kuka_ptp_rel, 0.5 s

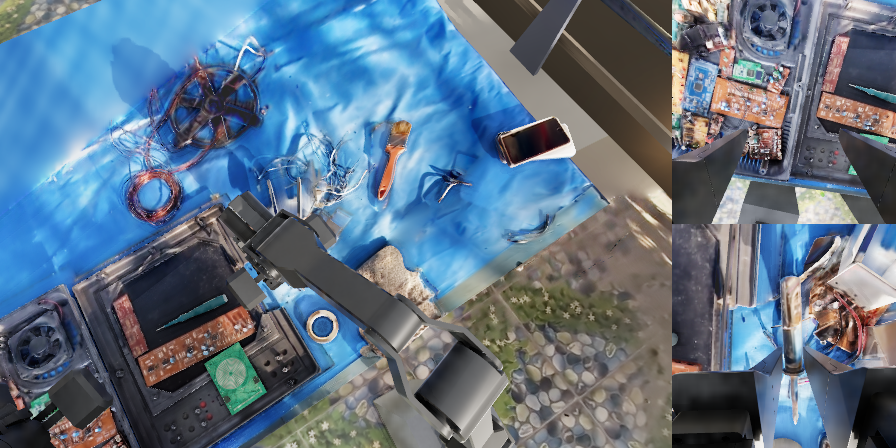R joints 20 114 80 -42 2 8, 398 -88 28, 24 6 -97, 22 -98 0, 15. L joints 6 84 74 -67 0 -10, 296 262 155, 23 2 -97, 27 -96 4, 86. Camera 181 -87 777, 30 -15 -94, -45 -89 0

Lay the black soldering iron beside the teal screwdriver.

R: PTP_REL {A1 0.00, A2 -1.67, A3 4.04, A4 -5.71, A5 0.00, A6 0.00}
R: GRIP(0.0)
L: GRIP(85.7)
